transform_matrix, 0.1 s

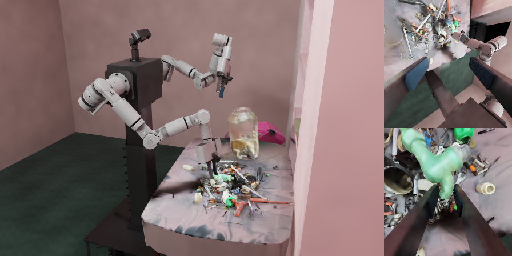R 526 -198 100, 23 -10 -97, -37 -93 1, 25. L 460 107 456, 0 -57 -82, 0 -82 57, 73. Camera 950 -1676 919, -32 88 -34, 94 34 0
right matrix: 0.901 -0.367 0.231 0.526 -0.353 -0.930 -0.100 -0.198 0.251 0.008 -0.968 0.100; gripper: 0.025
left matrix: 1.000 -0.002 0.003 0.460 0.000 -0.821 -0.571 0.107 0.003 0.571 -0.821 0.456; gripper: 0.073

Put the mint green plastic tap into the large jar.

right matrix: 0.899 -0.366 0.238 0.526 -0.354 -0.930 -0.094 -0.197 0.256 0.000 -0.967 0.110; gripper: 0.018
left matrix: 1.000 -0.001 0.004 0.460 0.001 -0.822 -0.570 0.107 0.004 0.570 -0.822 0.456; gripper: 0.072
